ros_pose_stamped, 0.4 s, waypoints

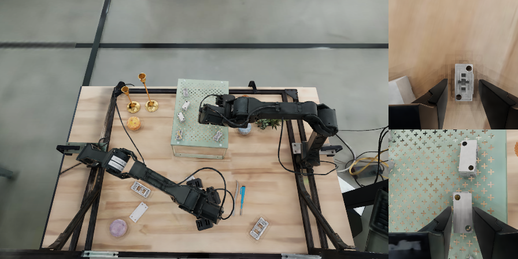R 126 -74 188, 49 20 -85, -1 -97 -23, 20. L -185 -18 17, 10 -25 -96, -96 -26 -3, 31. Camera -310 10 1022, 42 1 -91, 1 -100 -1
right_pose: {position: {x: 0.1261, y: -0.0737, z: 0.1880}, orientation: {x: -0.962, y: 0.033, z: -0.248, w: 0.112}}
right_gripper: {position: 0.0199}
left_pose: {position: {x: -0.1846, y: -0.0185, z: 0.0170}, orientation: {x: 0.786, y: -0.602, z: 0.117, w: 0.072}}
left_gripper: {position: 0.0308}

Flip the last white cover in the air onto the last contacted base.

right_pose: {position: {x: 0.1312, y: -0.0732, z: 0.1830}, orientation: {x: -0.962, y: 0.032, z: -0.248, w: 0.111}}
right_gripper: {position: 0.0000}
left_pose: {position: {x: -0.1848, y: -0.0189, z: 0.0132}, orientation: {x: 0.787, y: -0.601, z: 0.118, w: 0.073}}
left_gripper: {position: 0.0301}
